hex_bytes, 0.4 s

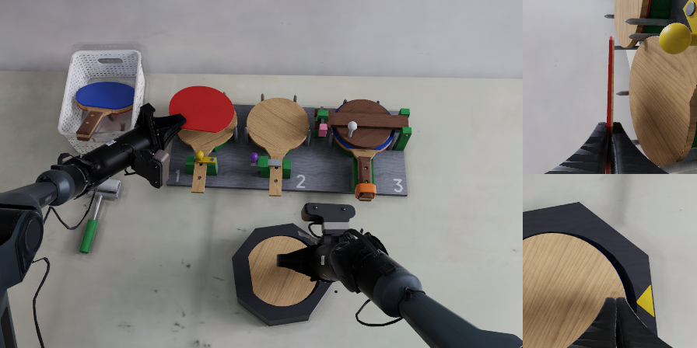R 96 867 279, -16 94 30, 99 17 2, 0. L -162 837 549, 72 22 66, -16 98 -15, 4. Camera 946, 0 89 46, 100 0 0

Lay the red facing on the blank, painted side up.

800800800800800800FFF80787A813800800800FFF
